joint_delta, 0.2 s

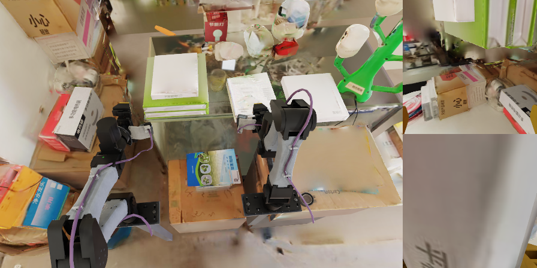R joints -4 118 20 80 -6 -92, 395 -273 24, 95 4 -32, 32 1 95, 50. L joints -2 52 22 6 4 92, 319 237 165, 91 -11 -39, -39 4 -92, 92. Camera -168 -7 896, 47 -2 -88, -8 -100 -2

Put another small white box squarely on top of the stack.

R496446483491491502459 L592456481473634556501
